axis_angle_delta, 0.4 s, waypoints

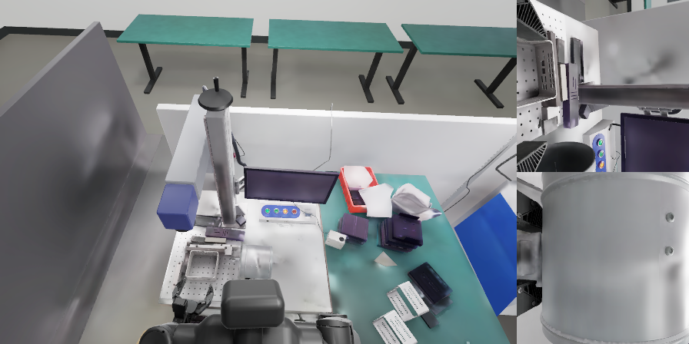R 348 -13 25, 94 0 -34, -1 -100 0, 52. L 261 226 191, 95 -12 -29, -13 -99 1, 108. Camera -72 -17 1323, 63 2 -77, 5 -100 2

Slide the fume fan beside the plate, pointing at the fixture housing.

right position: -0.1 0.2 -0.1; gripper: 7.5
